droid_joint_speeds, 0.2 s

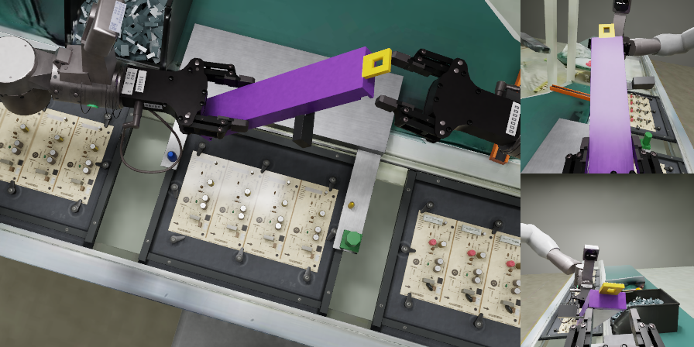R joints 35 49 -52 -93 65 -13 55, 397 -18 256, 3 98 18, 100 -3 -4, 43. L joints -72 77 108 -100 -79 -23 -54, 357 145 175, 14 -99 -9, -97 -15 18, 50. Camera 141 45 854, 20 8 -98, 27 -96 -2

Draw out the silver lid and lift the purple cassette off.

[0.18, 0.25, 0.01, -0.07, -0.35, 0.06, 0.20, 0.47, -0.16, 0.10, 0.02, -0.16, 0.65, 0.35, 0.19, 0.87]
